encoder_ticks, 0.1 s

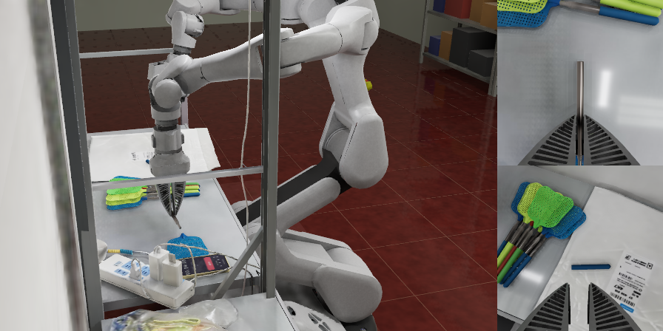R joints 16 -70 -88 -120 147 -56 -63, 325 -196 143, 25 10 -96, 35 -94 -1, 25. L joints -23 42 109 -97 -27 56 -58, 375 189 49, -1 0 -100, -100 -9 1, 7. Base. Camera 582 1670 822, -25 -88 -40, -96 27 0
2235,1250,1043,678,3725,1413,1332,25,1791,2525,3292,942,1738,2683,1388,7,0,0,2048

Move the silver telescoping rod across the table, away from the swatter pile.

2235,1250,1043,678,3725,1413,1332,26,1772,2615,3315,824,1739,2698,1412,0,0,0,2048
